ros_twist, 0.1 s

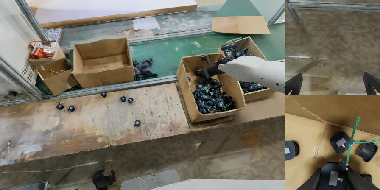R 670 -461 94, 44 12 -89, 25 -97 -1, 35. L 261 288 -215, 69 0 -72, 1 -100 0, 89. Base. Head -12 58. Camera 167 47 837, 50 -10 -86, -21 -98 -1

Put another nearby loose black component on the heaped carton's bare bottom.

right_twist: {linear: {x: 0.031, y: -0.023, z: -0.065}, angular: {x: 0.05, y: -0.07, z: -0.07}}
right_gripper: {position: 0.000}
left_twist: {linear: {x: 0.000, y: 0.000, z: 0.000}, angular: {x: 0.00, y: 0.00, z: 0.00}}
left_gripper: {position: 0.089}
cmd_vel: {linear: {x: 0.000, y: 0.000}, angular: {z: 0.00}}
head: {pan: 0.00, tilt: 0.00}
